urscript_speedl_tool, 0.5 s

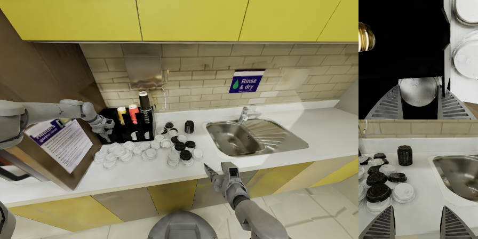R 190 541 319, -4 53 85, 100 0 5, 88. L -563 570 609, -16 90 40, 3 41 -91, 68. Base. Camera 648, 0 58 81, 100 0 0

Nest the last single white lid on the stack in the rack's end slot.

speedl(in_tool([0.000, 0.000, 0.000, 0.00, 0.00, 0.00]), a=5) # right
rq_move(66) # right
speedl(in_tool([-0.002, 0.016, 0.011, -0.02, 0.00, 0.00]), a=5) # left
rq_move(120) # left
set_base([0.000, 0.000, 0.000])
